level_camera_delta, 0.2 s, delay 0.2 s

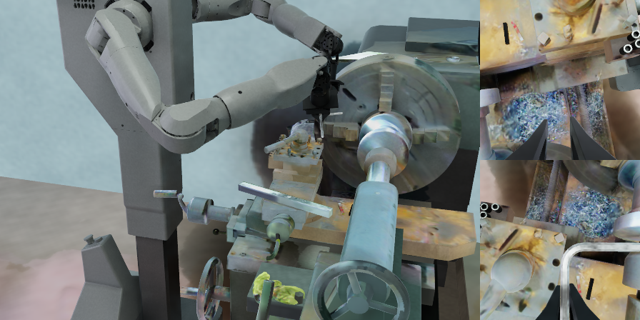R 247 645 1709, 14 85 51, 99 -11 -9, 8. L 276 669 1870, -13 90 -41, -89 7 44, 19. Base. Camera 1896, 0 42 91, 100 0 0

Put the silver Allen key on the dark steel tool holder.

R413509552505506490492 L500500500500500500501 B500500500
